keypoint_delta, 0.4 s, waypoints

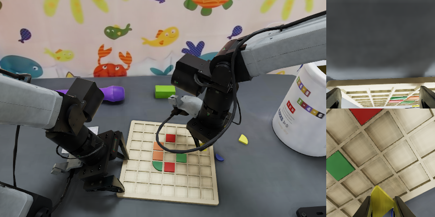R 128 478 366, -4 100 1, 64 2 77, 22. L -64 500 291, 53 85 2, 2 -4 100, 80. Camera 521, 5 70 71, 100 -6 0

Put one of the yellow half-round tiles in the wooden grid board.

R481502512501501516504499501 L494514489481514497476509488
